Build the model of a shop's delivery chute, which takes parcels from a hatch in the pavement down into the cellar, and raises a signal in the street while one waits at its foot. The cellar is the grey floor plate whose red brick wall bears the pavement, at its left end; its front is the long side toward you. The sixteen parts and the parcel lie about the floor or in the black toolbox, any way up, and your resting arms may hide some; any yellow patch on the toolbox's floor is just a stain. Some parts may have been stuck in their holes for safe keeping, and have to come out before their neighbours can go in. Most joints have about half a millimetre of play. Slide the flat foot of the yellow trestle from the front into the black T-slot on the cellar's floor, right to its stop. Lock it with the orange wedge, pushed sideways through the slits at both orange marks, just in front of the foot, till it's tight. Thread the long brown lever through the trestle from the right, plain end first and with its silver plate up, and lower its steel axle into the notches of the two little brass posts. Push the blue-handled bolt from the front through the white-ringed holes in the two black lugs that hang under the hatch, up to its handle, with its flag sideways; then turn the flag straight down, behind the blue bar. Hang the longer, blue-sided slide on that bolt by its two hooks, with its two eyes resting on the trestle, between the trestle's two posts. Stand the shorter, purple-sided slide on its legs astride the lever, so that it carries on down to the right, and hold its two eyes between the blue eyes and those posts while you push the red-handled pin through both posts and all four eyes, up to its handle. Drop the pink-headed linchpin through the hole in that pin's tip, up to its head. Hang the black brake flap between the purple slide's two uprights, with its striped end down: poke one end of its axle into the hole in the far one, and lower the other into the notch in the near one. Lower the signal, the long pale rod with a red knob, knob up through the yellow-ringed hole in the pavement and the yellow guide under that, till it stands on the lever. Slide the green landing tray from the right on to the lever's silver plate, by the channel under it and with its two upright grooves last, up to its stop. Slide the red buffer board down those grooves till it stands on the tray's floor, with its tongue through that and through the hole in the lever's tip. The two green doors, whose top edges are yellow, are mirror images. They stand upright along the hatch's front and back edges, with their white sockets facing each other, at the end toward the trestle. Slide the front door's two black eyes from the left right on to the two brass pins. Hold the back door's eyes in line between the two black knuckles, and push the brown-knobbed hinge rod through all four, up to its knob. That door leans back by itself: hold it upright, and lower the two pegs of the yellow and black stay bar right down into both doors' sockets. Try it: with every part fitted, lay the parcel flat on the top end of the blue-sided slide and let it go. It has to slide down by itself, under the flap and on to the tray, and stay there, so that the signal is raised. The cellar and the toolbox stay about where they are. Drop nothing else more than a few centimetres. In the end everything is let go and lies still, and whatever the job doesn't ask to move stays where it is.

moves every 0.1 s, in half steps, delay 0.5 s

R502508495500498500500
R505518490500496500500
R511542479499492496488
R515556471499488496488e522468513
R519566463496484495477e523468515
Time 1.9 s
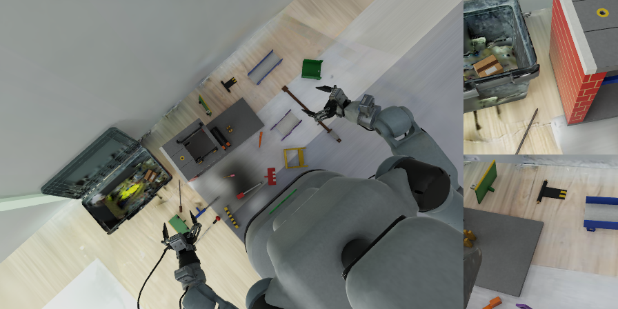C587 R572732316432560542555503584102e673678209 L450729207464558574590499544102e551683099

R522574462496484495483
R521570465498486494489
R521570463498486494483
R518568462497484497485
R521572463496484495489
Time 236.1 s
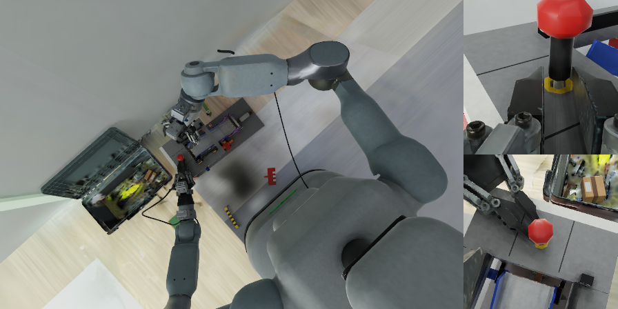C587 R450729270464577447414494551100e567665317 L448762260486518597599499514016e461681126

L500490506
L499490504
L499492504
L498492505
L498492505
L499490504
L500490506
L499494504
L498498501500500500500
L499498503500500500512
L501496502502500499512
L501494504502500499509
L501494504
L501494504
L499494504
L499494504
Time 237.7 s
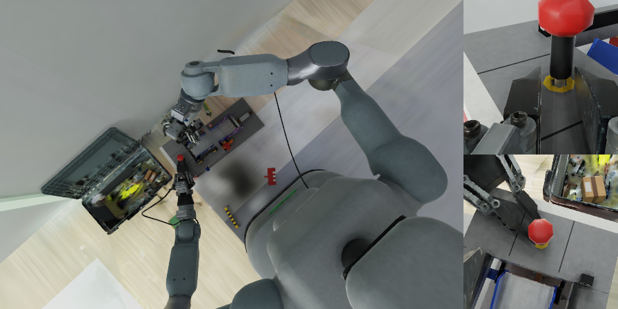C587 R450729270464577447414494551100e567665317 L448762260486518597599499514026e461681126

L501494504
L499494504
L499494504
L499494503
L499494503
L499494504
L499494504
L499494503
L499494503
L499494504
L499494504
L499494503
L499494503
R508504504503496501500 L501494496
R516508509504494501500 L502492487
R536520517509488501493 L506490464
R548526521511484502493 L509490448
R560532525513482502485 L508492452e517482464
R562532524516480503489 L509492467e520492467
R559530523516480503492 L504490475
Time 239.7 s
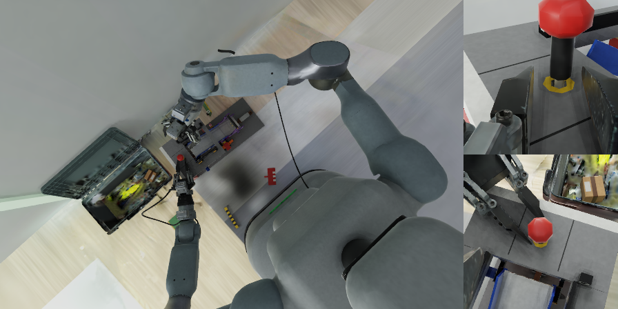C587 R451730271465577448413493549100e568665318 L448762258486518597599499514028e461680124

R559530521515480501488 L502492487
R561532523515480501489 L501494497
R562534524516480503492e544506510 L501492504
R541522515509488501500e529508504 L499492503e515508488
R539520509507488502489 L499496503e519510487
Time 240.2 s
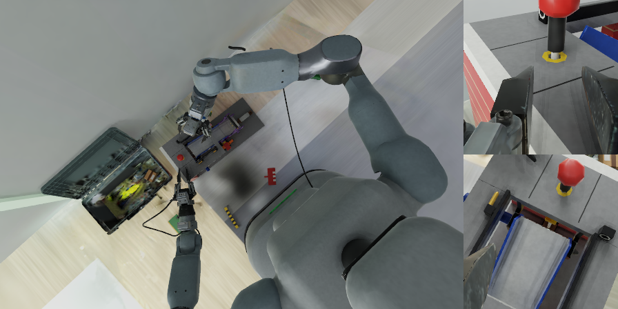C587 R466738278471583453406485532084e577664321 L449761248486518597599499514028e463676119

R549526518512482504490
R565536526516480503492
R541522513509488501500
R540522511509488501489
R550528520513482502490 Le517510489
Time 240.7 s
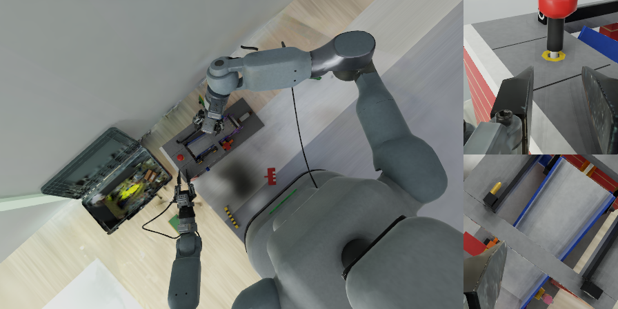C587 R477744283475587458404481518072e585663323 L449760248487518597599499514028e464676117

R565536526515480501493 Le521512486
R538520512509488501500e530508500
R540520511509488501489e532510499
R550526516512482504489
R562534524514480503492
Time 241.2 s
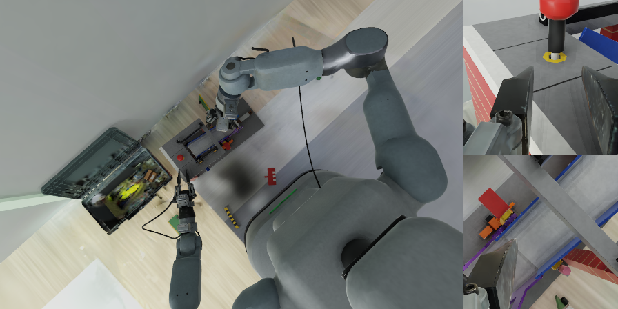C587 R490751290478591466403478502057e593662325 L450760248487518598599499513028e466677116

R542524510509488501500 Le517510489
R541524508509488501490 Le521512488
R550528516513482502490 L497498497
R566538523515480501493
R541524508507488502500e532508495
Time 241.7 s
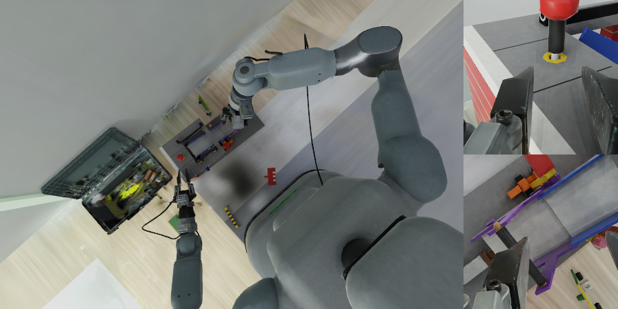C587 R502758296480594474404476485046e602662326 L449760248486518598599499514028e469679115

R543524508506488500494e534510494 Le516508492
R549528518511482502494 Le520512491
R562534524514482503500
R544524510509488501500
R543524506508488499500
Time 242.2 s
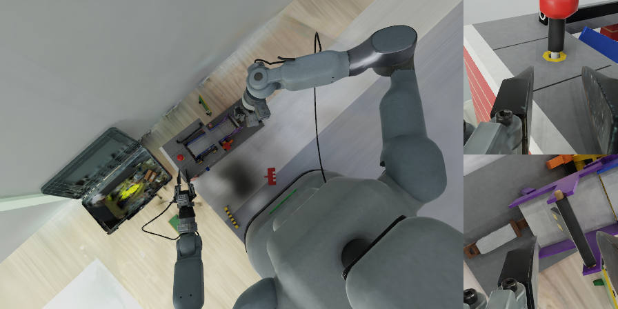C587 R513764301482596481407477471037e611661325 L449760248486518597599499514028e471680113

R548526515511482502500
R568536522513480502500 Le519512493
R544524510508488499500 Le523514492
R543524506508488499500e534508488
R548528517512482504500e543506484
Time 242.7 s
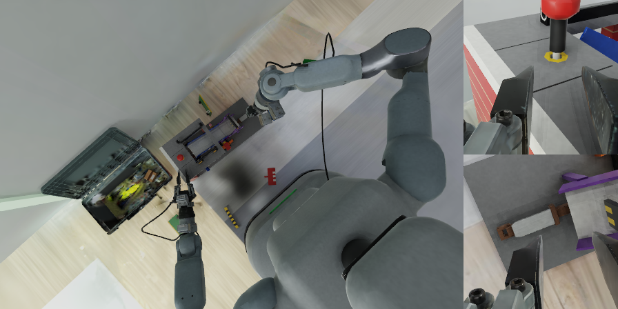C587 R523770307481598489413478456032e621661324 L449760247486518597599499514028e474682112

R565536521511482502500
R544524510508490499500 Le517510494
R542522510506488500500 Le521512493
R548524521510482503500
R568532531511482500500
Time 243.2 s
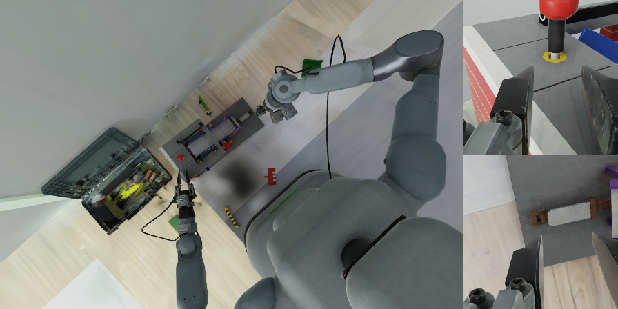C587 R536777313480598498421482442032e629661321 L449760248486518598599499514028e477684111

R545522512506490498500
R543518519503492497500
R548518532506484500500 Le519512495
R567526544508484497500 Le523514494
R547520524503492497500
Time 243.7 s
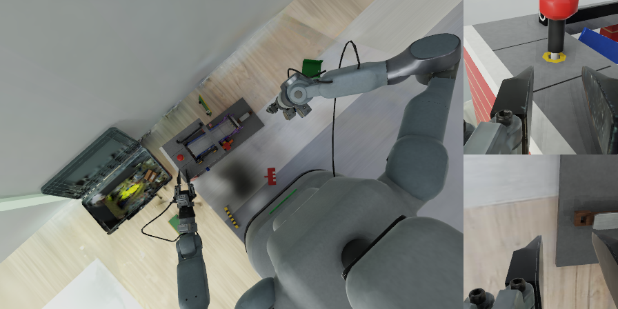C587 R548783320477597504431487429032e639659318 L449760248486518598599499514028e479685110

R541514526501490497500
R547512536501484497500
R566516553503486497500
R540510534502492499500 Le518510496
R542510534501492497500 Le522512496
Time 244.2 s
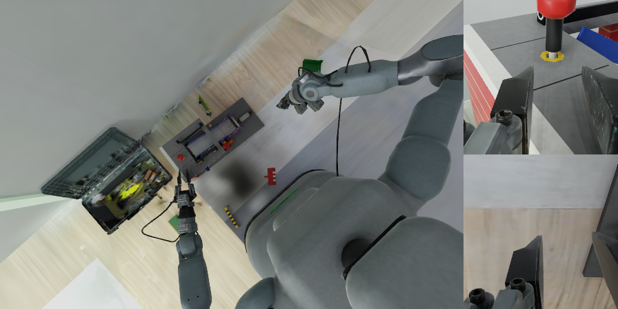C587 R559787326478597506439491421032e645655315 L449760248486518598599499514028e482687110

R544510539501486497500
R563512556505486496500
R541508536503490497500
R540510534501490497500
R545510541501486497500 Le516510498
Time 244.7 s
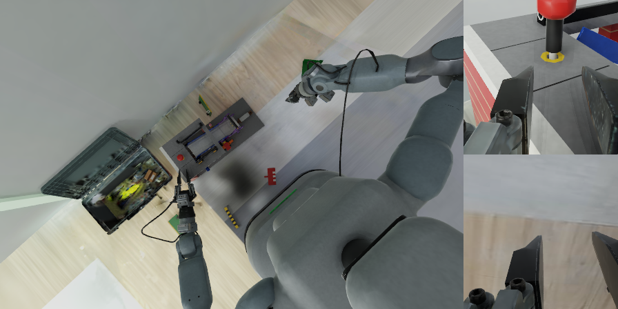C587 R569790334478597504449492415032e648653314 L450760248487518598599499514028e483688109

R560514555503486497500 Le518512498
R541508538503492497500
R541508536503492497500
R545510541502486499500
R560514553503484497500
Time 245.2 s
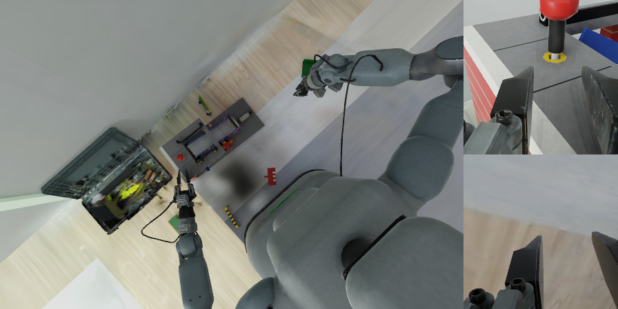C587 R580792343479598503460494409032e650652313 L450760248487518598599499513028e485688109

R543510538501490497500 Le515508499
R538508535501490497500 Le516510498
R540510539502486499500
R548510544503488497500
R538508533503492497500
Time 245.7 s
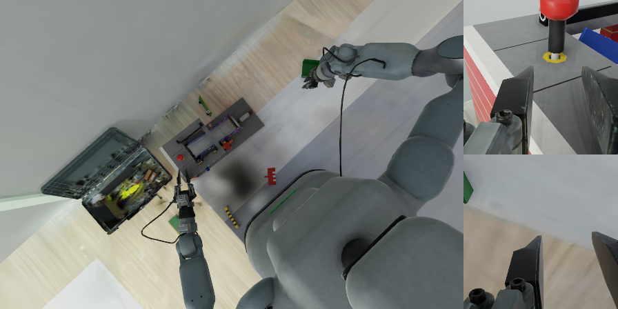C587 R592795354481598502471497404032e650651313 L449760248486518598599499514028e487690109

R526506525501492497500
R522506520500492500500
R522506520502494499500 Le515508499
R523506515 Le516510498
R516506509499496498500
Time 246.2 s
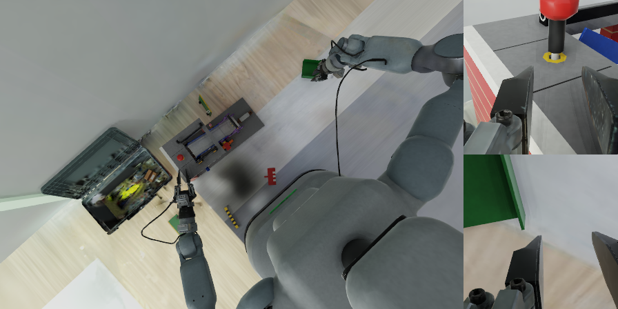C587 R602797362482598502481498402032e648652314 L449760248486518598599499514028e489691108

R513506508
R512506509499496498500e501510497
R513506506e503510497
R507504508500498500500
R507502508
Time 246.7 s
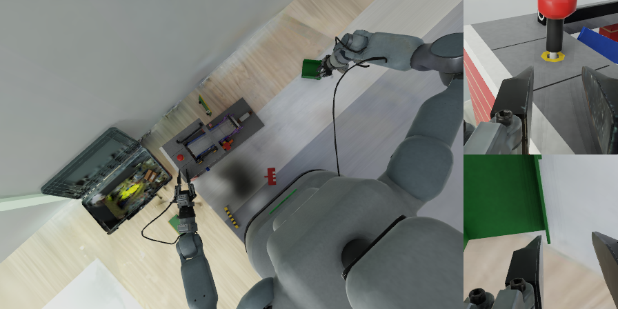C587 R606797366482598502485499401032e647653315 L449760248486518598599499514028e491692108

R502502506 Le511508500
Le511508500
hold
hold
hold
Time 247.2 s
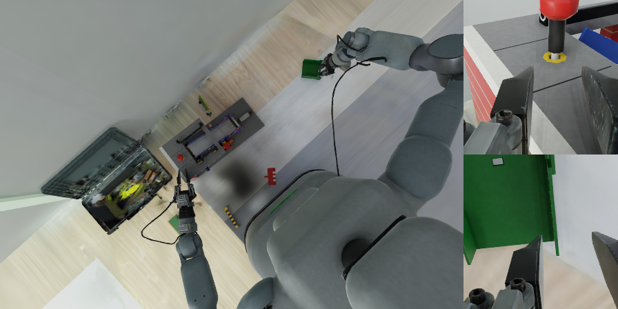C587 R609798368483598501487499401032e647654314 L449760248486518598599499514028e491692108

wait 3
R498510501502498499500
R498520501
R494542502502498499494
R495556504502500499494
R500542500499500498495
R507534502
